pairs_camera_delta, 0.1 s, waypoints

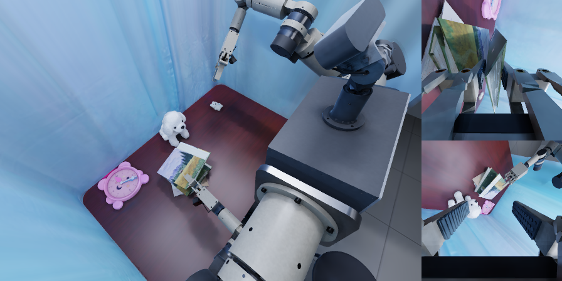R 20 -254 742, -36 92 16, 12 22 -97, 69. L -87 159 730, -63 -43 65, -35 -59 -73, 22. Camera 821, 0 -56 -83

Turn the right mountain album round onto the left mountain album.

R: position x=-49 y=+9 z=+29 rotation rx=+1.9 ry=+6.4 rz=+9.5 grip=+1 | L: position x=+0 y=+1 z=+1 rotation rx=-0.1 ry=+0.1 rz=-0.2 grip=+6
